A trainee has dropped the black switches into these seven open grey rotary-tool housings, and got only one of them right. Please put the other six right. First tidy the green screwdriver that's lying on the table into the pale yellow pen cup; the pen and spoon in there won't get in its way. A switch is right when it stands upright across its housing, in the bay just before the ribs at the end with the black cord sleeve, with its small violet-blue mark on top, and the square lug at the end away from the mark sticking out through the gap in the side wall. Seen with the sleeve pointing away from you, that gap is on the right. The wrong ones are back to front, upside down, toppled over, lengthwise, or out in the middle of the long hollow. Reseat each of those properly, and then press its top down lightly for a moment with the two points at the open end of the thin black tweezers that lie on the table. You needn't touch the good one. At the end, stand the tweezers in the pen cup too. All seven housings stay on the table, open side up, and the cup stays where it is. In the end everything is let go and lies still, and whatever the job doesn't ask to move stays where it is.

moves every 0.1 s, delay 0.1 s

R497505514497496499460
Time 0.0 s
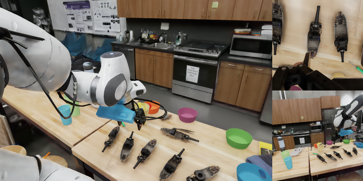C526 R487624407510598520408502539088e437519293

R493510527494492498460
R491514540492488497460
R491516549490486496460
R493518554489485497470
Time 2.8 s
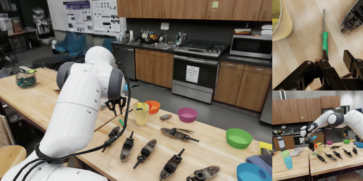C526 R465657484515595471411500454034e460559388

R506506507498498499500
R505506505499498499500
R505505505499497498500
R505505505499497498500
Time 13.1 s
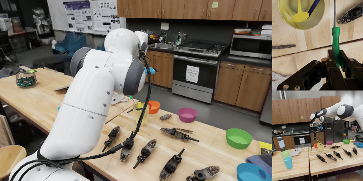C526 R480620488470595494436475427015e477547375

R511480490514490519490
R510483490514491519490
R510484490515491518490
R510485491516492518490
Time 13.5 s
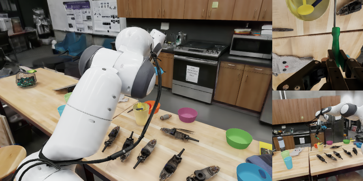C526 R486614487451587504449475418015e484546370

R510487493516492518490
R510489494516492518490
R510491495517493518490
R510492496517493519490
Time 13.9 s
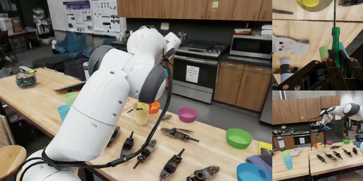C526 R491609486436576513460481410015e491547366

R510497496518494519490
R511501497518494519490
R510511498518495517490
R509519499517495516490
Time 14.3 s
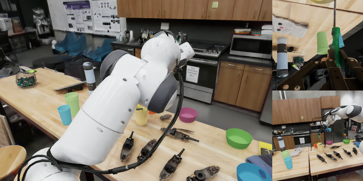C526 R496608485423560521468492406015e499551363

R504530499512497512490
R499538500507498508490
R496531501503499504490
R494532503
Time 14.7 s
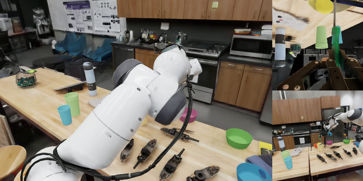C526 R499619484416548524473499404015e505559363

R496534504
R496531504
R497533503
R497533502
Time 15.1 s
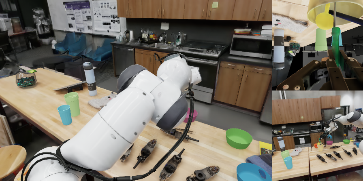C526 R498627484414545524473499404015e507564364

R498532501500501497490
R498529500500501497490
R499522500500501496490
R499519499499501496490
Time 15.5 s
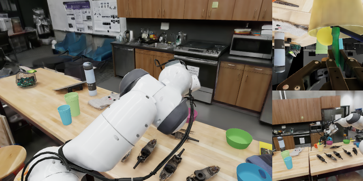C526 R498635485413543525472500404015e508567365

R499516499499500496490
R498516499499500495490
R498517499499500495490
R499517500499500495490
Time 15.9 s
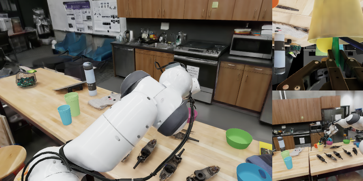C526 R498638485413543525472500404015e508569366

R499517500499500496490
R499516500499501496490
R500513500499501496490
R500510500499501496490
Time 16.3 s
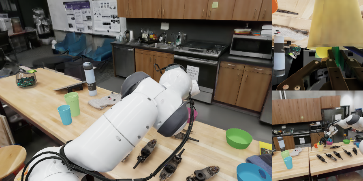C526 R497641485413543525472500404015e508570366

R499507500499500496490
R499506500500500496490
R499506500500500496490
R500506500499500496490
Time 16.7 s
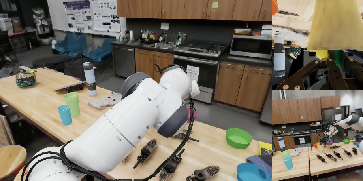C526 R498642485414544525472500404015e508570366

R499505499499500496490
R498503499
R498501498
R498499497
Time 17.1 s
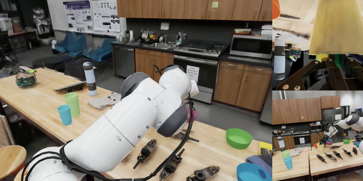C526 R498643485415546525472501404015e508570367

R499498497
R500497497
R500497497
R501497498
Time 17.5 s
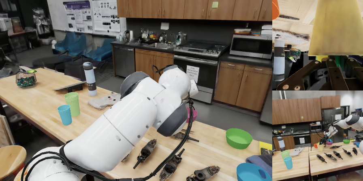C526 R497643485415547525472500404015e508570367

R501498498
hold
hold
hold
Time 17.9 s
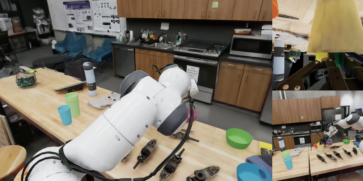C526 R498643484415547524472500404015e508569366

hold
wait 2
R500500501500501501514
R500500501500501501512
R500500501500501501512
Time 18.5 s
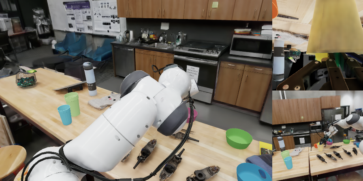C526 R497643484415547524472500404020e508569366

hold
R505493500
R509486498
R515477497
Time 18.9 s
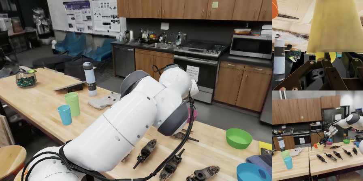C526 R498642484415547525472500404027e508568365

R518469495
R521459488499499499500
R522451482498498497500
R519465470494499493500
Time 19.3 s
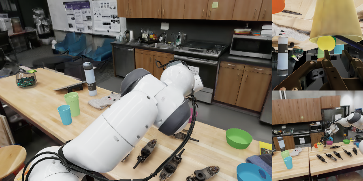C526 R503635483416548527470501405027e509565363

R516482460491500489500
R510499454490500487500
R507510448489500485500
R508516447488501483500
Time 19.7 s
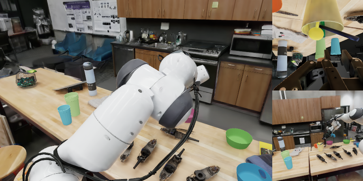C526 R508628475421556524469497405027e507556358

R508516449489502483500
R508514448489503482500
R509513447489503482500
R509511449490503482500
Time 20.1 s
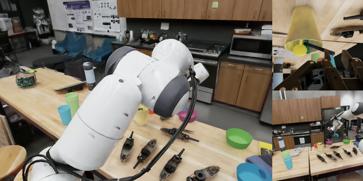C526 R511633462430569520466492406027e502544352

R510510448490503482500
R510510447490504481500
R510509450491504482500
R510508450491504482500
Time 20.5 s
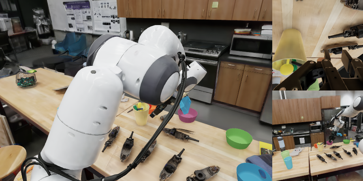C526 R514637448443581514461489408027e493534346

R510508449491504482500
R510507452492504483500
R510507452492504482500
R511507451493504482500
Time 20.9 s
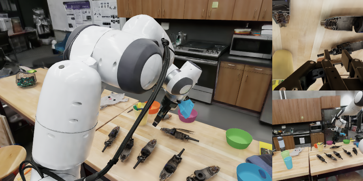C526 R516641434457590509456488411027e484527342

R510506454493504482500
R511505453493504482500
R511505453493505481500
R511504456494504482500
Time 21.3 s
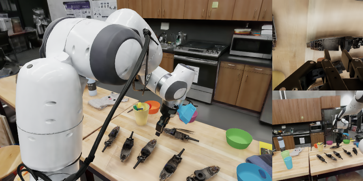C526 R519645421472596503450489414027e475521337

R511504456494504482500
R511503456494505482500
R511503459495505483500
R510503460495504483500
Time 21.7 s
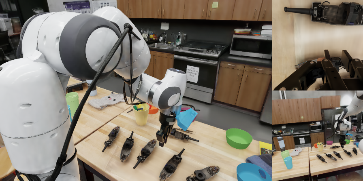C526 R522649407489599497444492417027e466518334

R510503464496504484500
R509503469496503485500
R509501474497503487500
R508498484499502491500
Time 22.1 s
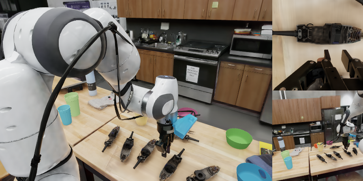C526 R524652395503600492440495420027e460516331

R508501492500501494500
R509503498500500496500
R509505501500500497500
R509506502
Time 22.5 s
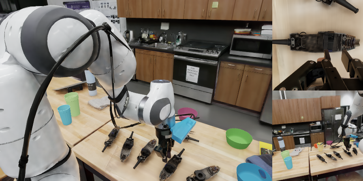C526 R524654391508599490439497421027e457516330

R508507504
R508509505
R508510506501500499500
R508509507
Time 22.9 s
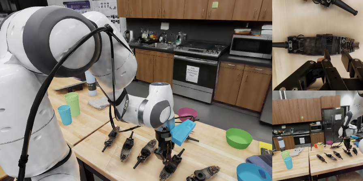C526 R525656390510599490439498421027e458516330

R508506507
R508503508
R509501508
R509500508
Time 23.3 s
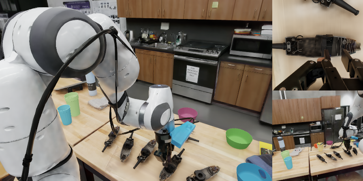C526 R524658389510599490439498421027e460516331

R509500508
R508500508
R506500507
R504500506
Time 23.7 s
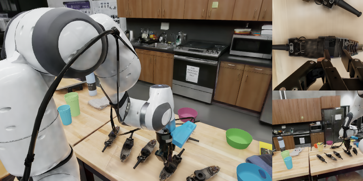C526 R526658390511599491439499421027e461517331

R501500504
hold
hold
R498499499
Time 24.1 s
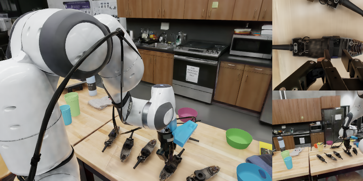C526 R527658392510599491439499421027e463517331

R498499499
R498499499
R498499499
R499499498
R499499498
R499499498
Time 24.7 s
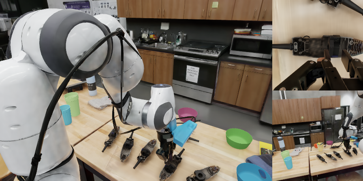C526 R527658392510599491439499421027e463517332

R499499498
R499499498
R500499498
R500499497
R499499498
R499498498
R499498499
R500498499
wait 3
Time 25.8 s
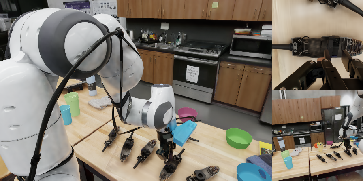C526 R527658392510599491439499421027e462517331

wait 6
R500506500500500500507
R501511499500500500507
R501513500500500500505
R502515501
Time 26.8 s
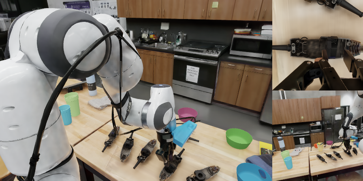C526 R527658390511599490439498421035e462517331

R502517504
R503517506
R503518507
R503518507503500500500
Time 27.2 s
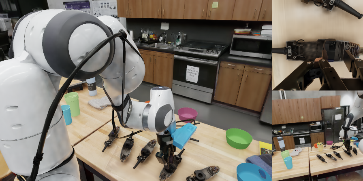C526 R526661389511599488439497421035e464517332

R503516507503500500500
R503513507503500500500
R501512507503500501500
R502510508503500501500
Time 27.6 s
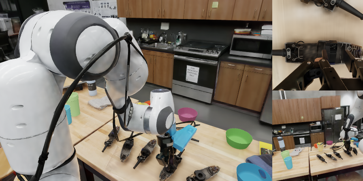C526 R527663389511599488439498421035e466518332

R502508508503500500500
R502508508503500500500
R502507506
R502505504
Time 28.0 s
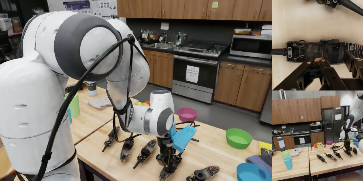C526 R527664390511599490439499421035e467518333

R502503502
R502500502
R503499501
R503498501
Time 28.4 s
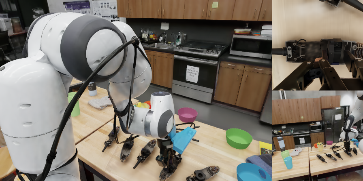C526 R527665391511599491439499421035e469519333

R502498500
hold
hold
hold
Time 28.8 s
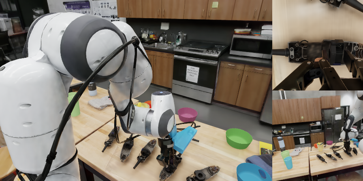C526 R528665391511599491439500421035e469519333

hold
R499500499499500501466
R499500499499500501466
R499499499499500501469
R499499500499500501480
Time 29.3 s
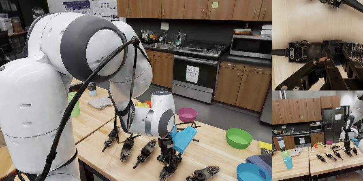C526 R528665391511599491439500421021e469519333

R499495500499500501480
R499492500500500500480
R499482500
R498472499
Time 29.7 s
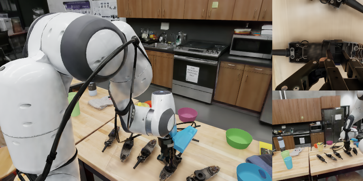C526 R528665391511599491439499421020e469518333

R504468504505499506490
R509468509509499511490
R513476512512499514490
R515486512512499514490
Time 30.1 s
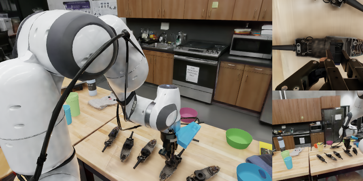C526 R529658393504600496438499422020e465517332

R513493511511499513490
R509502509509498510490
R506507508506498507490
R503510506505499506490
